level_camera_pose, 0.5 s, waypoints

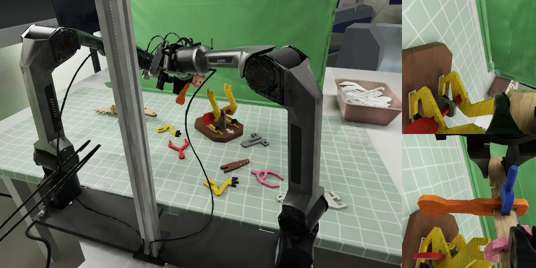R -43 277 793, 7 46 88, 36 -84 41, 11. L -72 329 914, 71 52 48, 35 -84 41, 24. Camera 531, 0 54 84, 100 0 0
R489569448507546588536416541011 L482582479571552548535416541024

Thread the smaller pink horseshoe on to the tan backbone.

R490570448504548588542420542000 L482582478571552548535416541000
